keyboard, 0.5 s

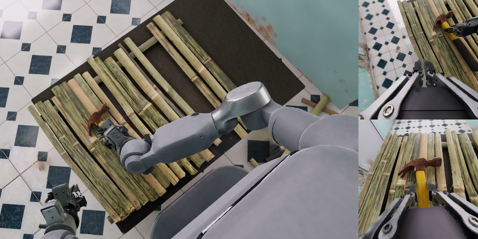R -267 1115 243, -49 76 43, 66 0 75, 25. L -340 1025 33, -18 82 54, 95 0 32, 9. Camera 1157, 0 97 24, 100 0 0

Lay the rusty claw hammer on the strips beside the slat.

R> f1 z23 L> a1 q1 z27
